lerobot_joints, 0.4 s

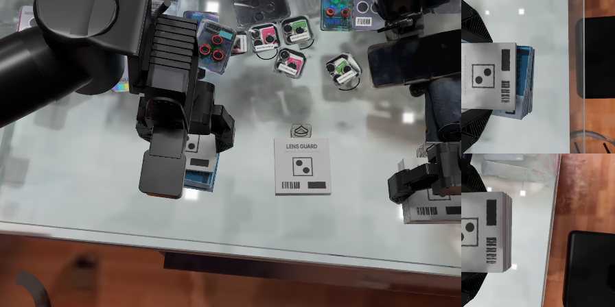R joints -69 -58 83 -100 33 -52 70, 361 -244 49, 0 0 -100, -11 99 0, 84. L joints -67 36 -80 -88 -27 -40 -81, 412 107 44, -1 0 -100, 3 100 0, 83. Camera 167 23 792, 30 3 -95, 9 -100 0
{"right_j1.pos": -68.8, "right_j2.pos": -57.7, "right_j3.pos": 82.6, "right_j4.pos": -99.6, "right_j5.pos": 32.5, "right_j6.pos": -52.5, "right_j7.pos": 70.4, "right_grip.pos": 82, "left_j1.pos": -67.3, "left_j2.pos": 35.8, "left_j3.pos": -80.0, "left_j4.pos": -87.8, "left_j5.pos": -27.5, "left_j6.pos": -39.7, "left_j7.pos": -81.4, "left_grip.pos": 81}

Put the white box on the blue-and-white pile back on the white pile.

{"right_j1.pos": -68.8, "right_j2.pos": -57.7, "right_j3.pos": 82.6, "right_j4.pos": -99.6, "right_j5.pos": 32.5, "right_j6.pos": -52.5, "right_j7.pos": 70.4, "right_grip.pos": 79, "left_j1.pos": -67.9, "left_j2.pos": 28.3, "left_j3.pos": -79.6, "left_j4.pos": -89.5, "left_j5.pos": -25.2, "left_j6.pos": -28.3, "left_j7.pos": -86.9, "left_grip.pos": 78}
